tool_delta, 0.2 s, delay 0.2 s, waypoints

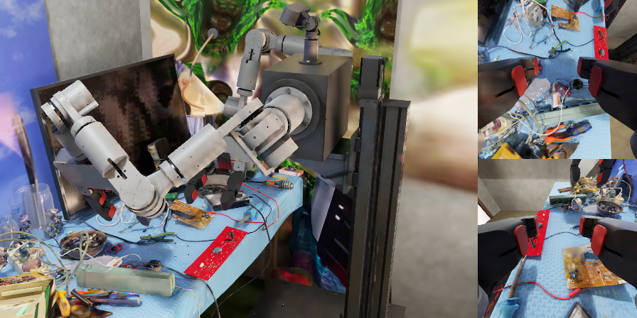R -103 754 1676, -33 42 -84, -93 -1 36, 106. L -322 715 1481, 24 82 52, 92 -2 -38, 106. Camera 866, 0 34 94, 100 0 0

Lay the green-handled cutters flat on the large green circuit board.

R508521525480502510499 L501500500500500500501
